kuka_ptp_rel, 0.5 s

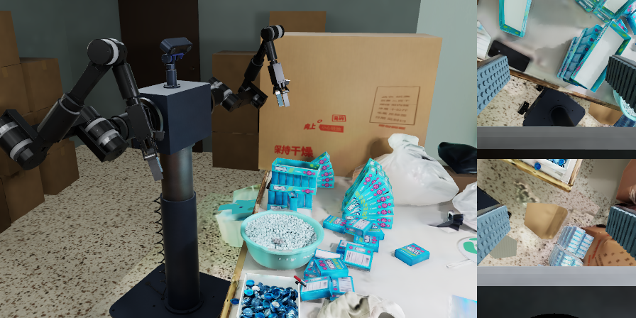R joints 52 -3 -109 102 122 -20, 354 -493 459, 31 2 -95, 61 -77 18, 84. L joints -56 -2 -110 76 -126 118, 344 490 459, 30 -1 -95, 61 -77 20, 84. Torso joints 216. Base. Camera 1017 -1305 884, -43 84 -34, 89 46 0

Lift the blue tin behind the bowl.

SET_base({forward 24.7, left 2.4, turn_left -0.46})
